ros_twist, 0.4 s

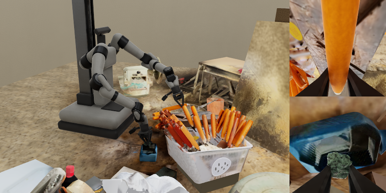R 426 -264 87, 23 -1 -97, 2 100 -1, 23. L 597 -74 294, 44 -15 -88, -23 93 -27, 25. Camera 897 -1664 941, -31 89 -34, 94 33 0

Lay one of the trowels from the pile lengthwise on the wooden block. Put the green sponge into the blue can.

right_twist: {linear: {x: -0.001, y: -0.002, z: -0.016}, angular: {x: 0.00, y: 0.00, z: 0.00}}
right_gripper: {position: 0.020}
left_twist: {linear: {x: 0.006, y: -0.017, z: -0.005}, angular: {x: 0.01, y: -0.04, z: -0.06}}
left_gripper: {position: 0.000}
